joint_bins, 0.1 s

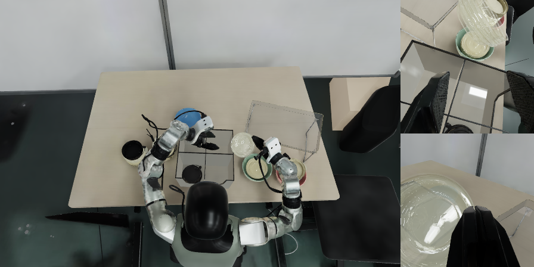R joints -28 -53 -25 -22 50 51 34, 343 -169 252, 78 61 -11, 62 -78 10, 1. L joints -100 42 -37 20 -50 75 -58, 318 -19 262, 9 -81 -58, -94 -25 21, 55. Camera -122 11 1078, 50 3 -86, 5 -100 -1

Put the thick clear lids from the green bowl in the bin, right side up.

128 133 128 125 127 124 125 0 136 126 140 127 122 129 137 185
